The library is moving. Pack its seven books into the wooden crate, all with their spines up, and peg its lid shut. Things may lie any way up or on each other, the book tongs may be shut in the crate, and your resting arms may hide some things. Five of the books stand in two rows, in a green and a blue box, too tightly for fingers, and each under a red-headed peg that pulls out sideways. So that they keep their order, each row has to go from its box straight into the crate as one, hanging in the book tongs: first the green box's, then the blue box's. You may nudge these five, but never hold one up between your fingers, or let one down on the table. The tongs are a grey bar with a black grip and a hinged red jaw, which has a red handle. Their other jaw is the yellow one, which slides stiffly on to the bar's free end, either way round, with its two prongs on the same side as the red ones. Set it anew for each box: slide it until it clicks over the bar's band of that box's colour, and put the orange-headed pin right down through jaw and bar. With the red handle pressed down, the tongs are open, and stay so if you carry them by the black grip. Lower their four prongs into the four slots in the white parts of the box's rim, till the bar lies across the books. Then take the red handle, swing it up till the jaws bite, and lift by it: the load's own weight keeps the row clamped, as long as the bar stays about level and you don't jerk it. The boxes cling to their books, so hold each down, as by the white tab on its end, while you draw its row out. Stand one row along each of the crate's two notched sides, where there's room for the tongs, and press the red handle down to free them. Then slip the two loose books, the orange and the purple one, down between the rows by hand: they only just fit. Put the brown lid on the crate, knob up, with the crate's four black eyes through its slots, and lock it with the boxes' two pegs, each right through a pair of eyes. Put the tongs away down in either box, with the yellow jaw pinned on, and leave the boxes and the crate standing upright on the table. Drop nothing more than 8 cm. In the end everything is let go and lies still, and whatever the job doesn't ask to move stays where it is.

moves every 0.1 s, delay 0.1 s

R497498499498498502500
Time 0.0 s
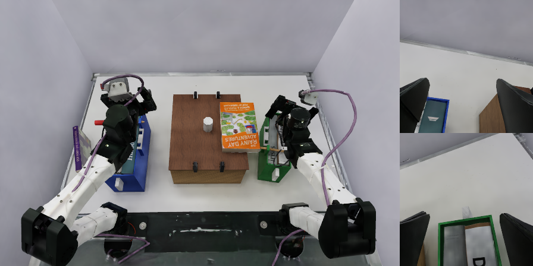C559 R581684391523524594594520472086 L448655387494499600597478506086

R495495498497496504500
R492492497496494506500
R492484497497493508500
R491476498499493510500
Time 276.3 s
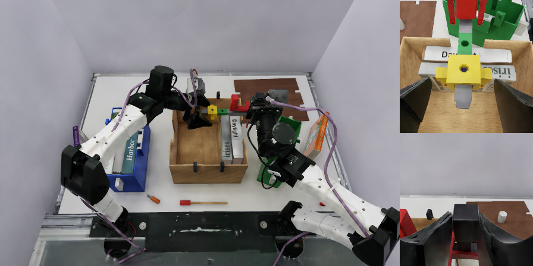C559 R545644375500486599600501500026 L511664369596527503504496400081

R498503500 L507496495502503499500
R498504501 L506496497502502499500
R498503500 L505495497502502499500
R498504500 L492492497
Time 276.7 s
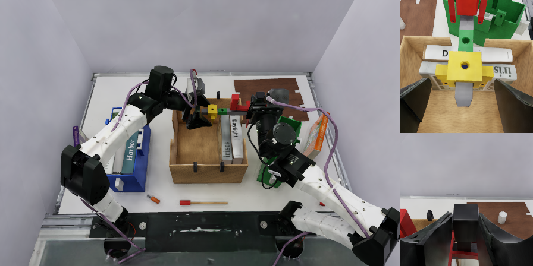C559 R545644375500486599600501500026 L511664369596527503504497400081

R499504501 L478489498
R499504501 L463490496500500501500
R499504501 L453490491499499502500
R499504500 L459491489499500503500
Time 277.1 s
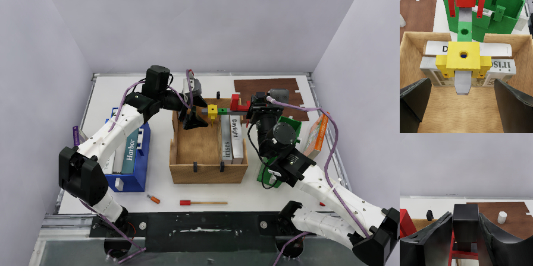C559 R545644375500487599600501500026 L504664369596529505506498400081

R499503500 L467498476497499509500
R499502500 L474505467494497515500
L477509459493496521495
L479508455495495525495
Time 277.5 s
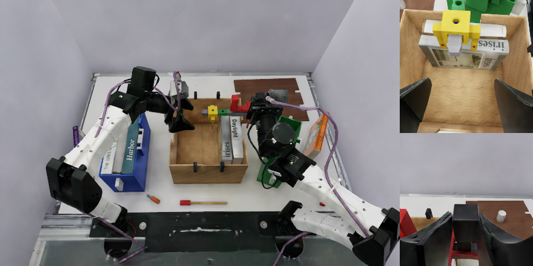C559 R545645375500488599600500500026 L495664362592539507509495401080

L485506464497497519494
L485510464497497520494
L482513465497496521495
L484513468497497520495
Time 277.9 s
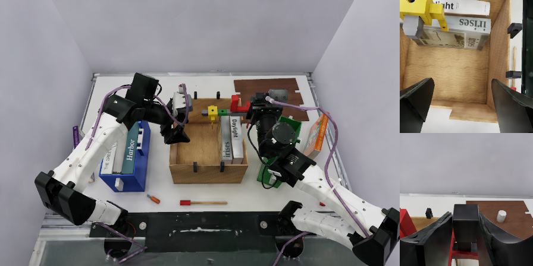C559 R545645375500488599600500500026 L492666351583556507511496401072

L484511462498499519494
L480509462500500519495
L480509461500501519495
L477511458501504519494
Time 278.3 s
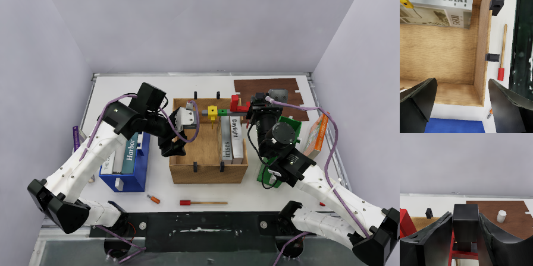C559 R545645375500488599600500500026 L490669338572569504508498400066

L475514459501505520495
L475515465501505518500
L474519464501508520494
L472522463502510522495
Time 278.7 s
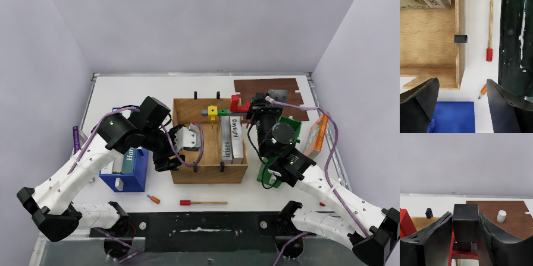C559 R545645375500488599600500500026 L485670326562578502500503400060

L478520472501508519500
L477522474502509520500
L475523476503508521500
L473531475505511524495
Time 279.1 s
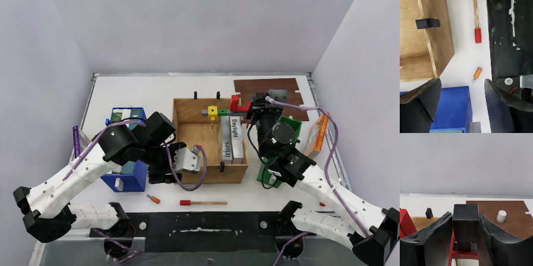C559 R545645375500488599600500500026 L480675317549587498487505401057

L472536474505512525495
L471541483507510526494
L472545490508508526494
L479533496506504520495
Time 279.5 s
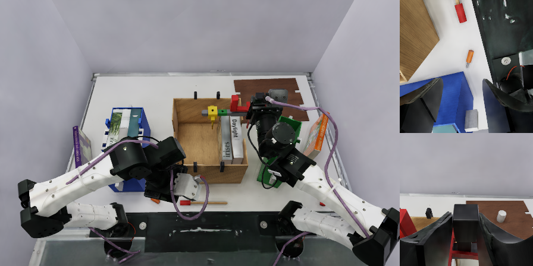C559 R545645375500488599600500500026 L474686308528596497470505405050

L480534500507503519494
L482535503507503519495
L484534502506502517500
L484537504506503518500
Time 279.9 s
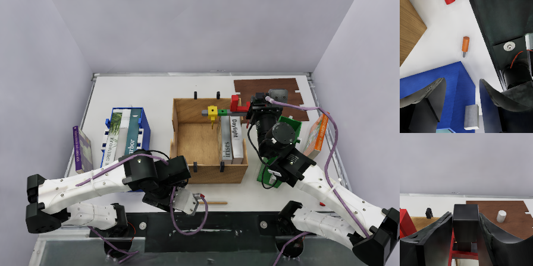C559 R545645375500488599600500500026 L468697307510599501462505408043

L486538508507503518500
L488531507506502515500
L488531508505502515500
L490528510505502513500
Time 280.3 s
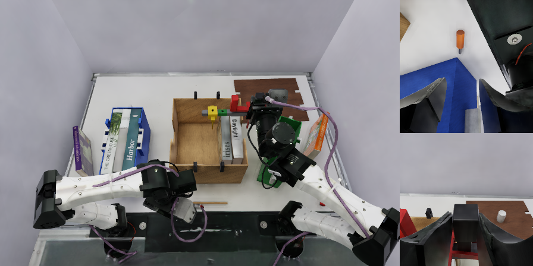C559 R545645375500488599600500500026 L465706308497600505458503409043

L489529509505503513500
L490524508504503512500
L491519507504503510500
L492515507503502509500
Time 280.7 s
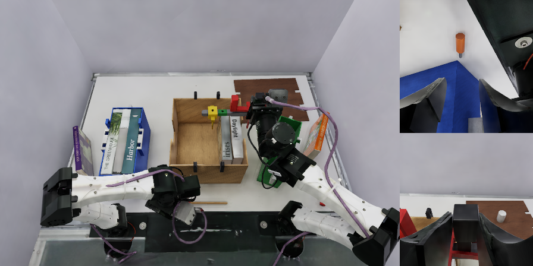C559 R545645375500488599600500500026 L464713310490599508455503410043

L491515506503502510500
L490514505502502510500
L490513505502502509500
L489511504502502509500
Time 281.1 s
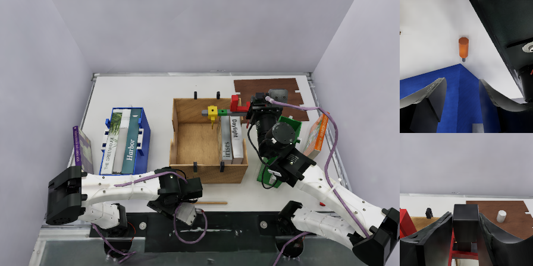C559 R545645375500488599600500500026 L463717311486598510454502411043

L489511504502502509500
L489511504502502510500
L489509503501501509500
L490506502501501508500
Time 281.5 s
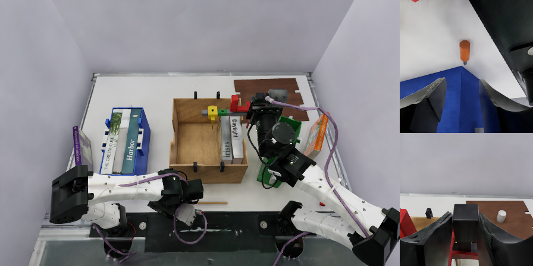C559 R545645375500488599600500500026 L463720312483598511453502412043

L490503501501501506500
L490502501501500506500
L489502501501500506500
L489501501500500506500
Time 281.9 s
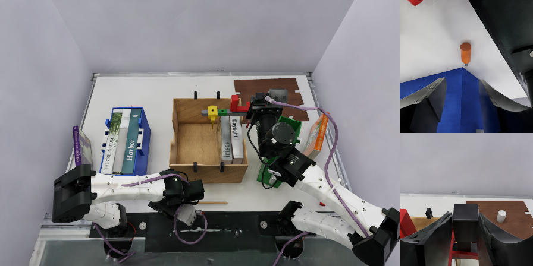C559 R545645375500488599600500500026 L463720312483598512452502412043

L490501500500500506500
L491500500500500505500
L493500500500500504500
L495499500
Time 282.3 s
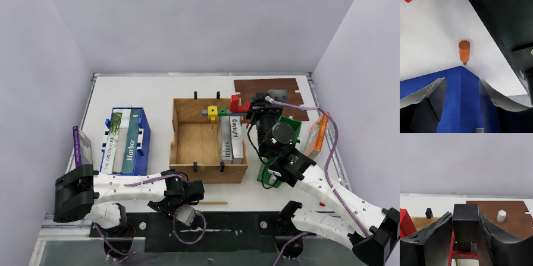C559 R545645375500488599600500500026 L461721312479597513452501412043

L497499499
hold
hold
hold
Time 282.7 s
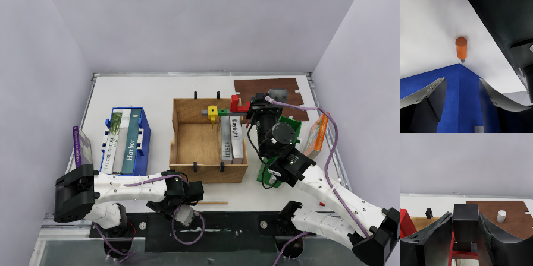C559 R545645375500488599600500500026 L460721312477597512452500412043

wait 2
L500510501
L499517502
L499520503
L502520504
L506517505501499496500
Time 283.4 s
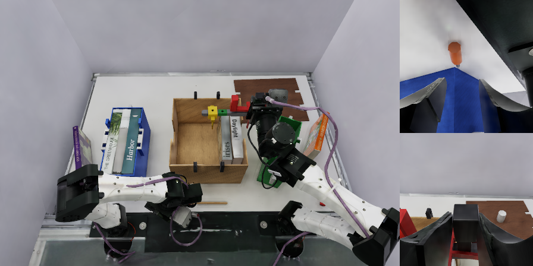C559 R545645375500487599600500500026 L458725312474596512452498412043

L506516505501499496500
L506513506501499497500
L505512505501499497500
L505511505501499497500
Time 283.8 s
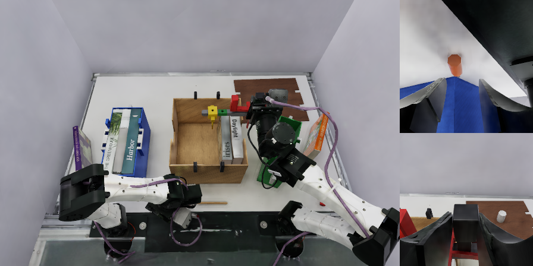C559 R545645375500487599600500500026 L458729312475596512452498412043

L504511505501500497500
L503511506
L503509505
L504506505500499497495
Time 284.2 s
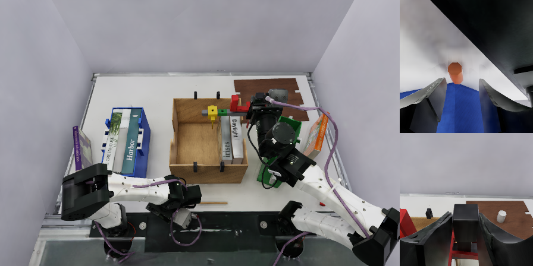C559 R545645375500487599600500500026 L457731312475596512452498412043

L505504504500499497495
L505503504
L504503503
L504502503
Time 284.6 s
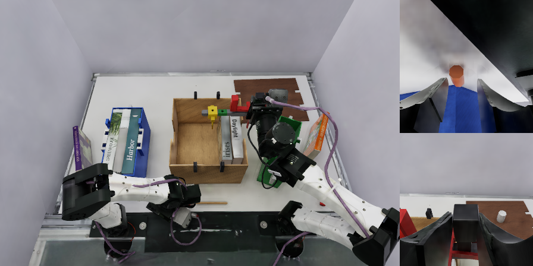C559 R545645375500487599600500500026 L458732313476596512452499412039

L503502502
L502501501500500499495
L502501500500500499495
hold
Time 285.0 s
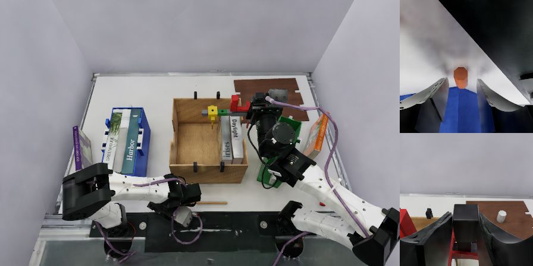C559 R545645375500487599600500500026 L459732314477597512452500412035

hold
hold
hold
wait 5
L499500500500500501466
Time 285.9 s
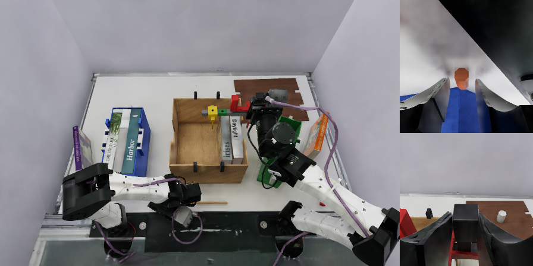C559 R545645375500487599600500500026 L459732314478597512452500412034

L499500500500500501466
L499500500500500501478
L500500500500500500487
L500500500500500500487
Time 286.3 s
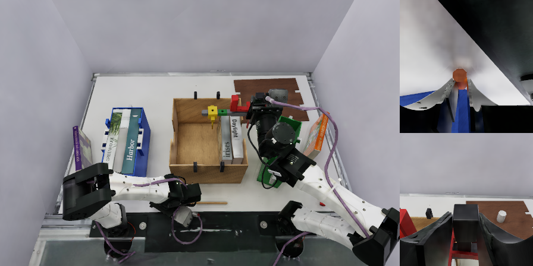C559 R545645375500487599600500500026 L459733314477597512452500412014

L500500500500500500487
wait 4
L500483500
L501467500
L508449501500496495490
L519435503500492488490
L525432504500488483490
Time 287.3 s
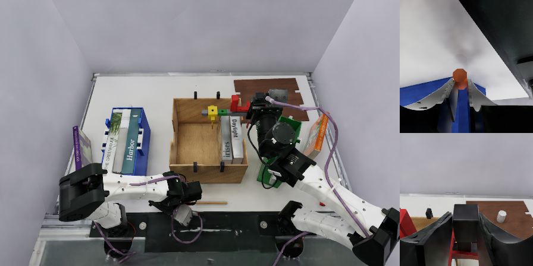C559 R545645375500487599600500500026 L461723314480597513453502412014

L524434503499484481490
L523439502498483481490
L523442501498482479490
L525443502498482478490
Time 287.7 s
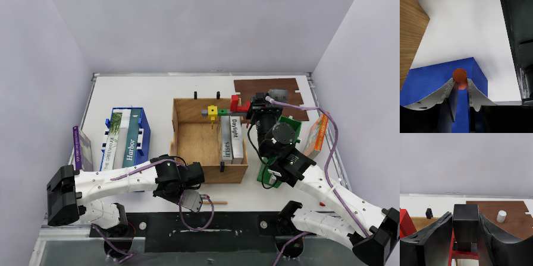C559 R545645375500487599600500500026 L470705317497599512467510406014

L526444503498482476490
L528444506499482475490
L529446507499483474490
L531447511500483473490
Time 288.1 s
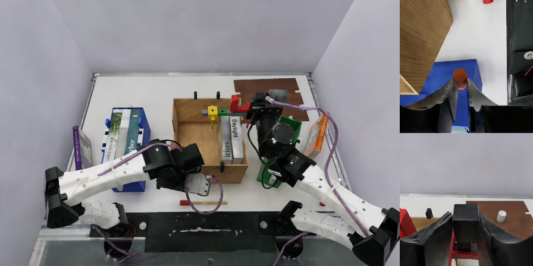C559 R545645375500487599600500500026 L477690320515598513485515402014

L532448514500484472490
L533450520500484471490
L536451524501485470490
L541451530502486468490
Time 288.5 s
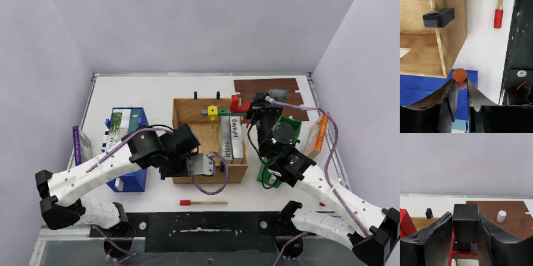C559 R545645375500487599600500500026 L484678325533593517504516401014

L545451534504486467490
L547449539505487467490
L548446542506487466490
L548442546506487465490
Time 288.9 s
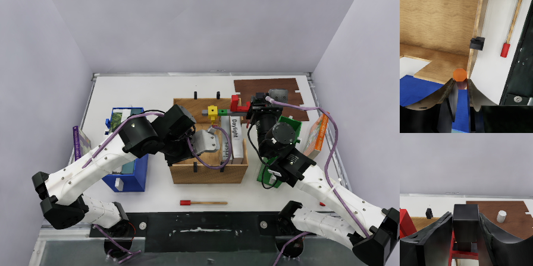C559 R545645375500487599600500500026 L493669335550583525522516404014

L546439548507488464490
L543437549507488464490
L541435549508489463490
L532445535508493470490
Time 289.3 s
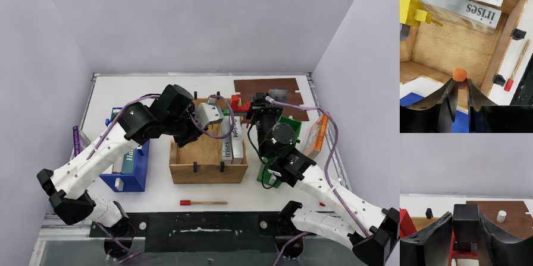C559 R545645375500487599600500500026 L502659348563569535539511408014

L530443534509494469490
L528439535509495468490
L527440538510495467490
L524444537510495469490
